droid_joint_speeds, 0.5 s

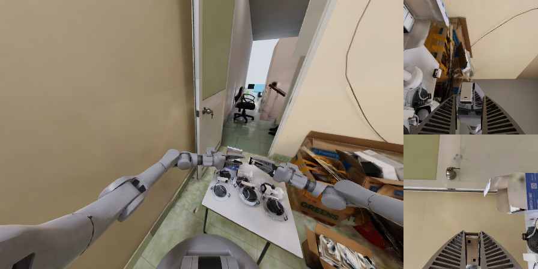R joints -25 -67 -55 -57 124 -49 61, 554 -290 202, 65 76 1, 1 0 -100, 21. L joints 11 15 40 -56 -107 59 -12, 544 -202 216, 14 -98 -13, -2 -13 99, 41. Base. Camera 39 26 686, 86 1 -50, 1 -100 -1

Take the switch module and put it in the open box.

[-0.12, 0.01, 0.03, -0.08, 0.17, 0.07, -0.01, 0.93, -0.01, 0.00, 0.01, 0.00, 0.00, 0.00, -0.01, 0.65, 0.000, 0.000, 0.000]
